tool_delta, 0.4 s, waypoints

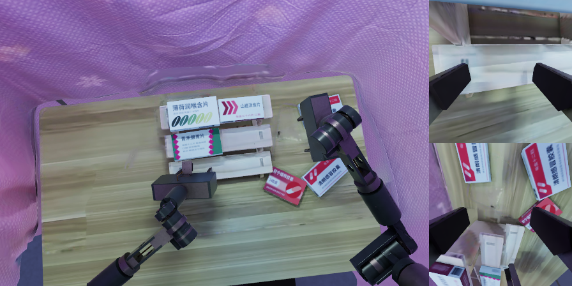R 247 941 224, -4 99 12, 20 12 -97, 78. L -55 1032 129, 18 90 40, 98 -21 3, 80. Camera 1099, 0 98 21, 100 0 0

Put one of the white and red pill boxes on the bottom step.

R612432603509499495501 L497498503500499500500
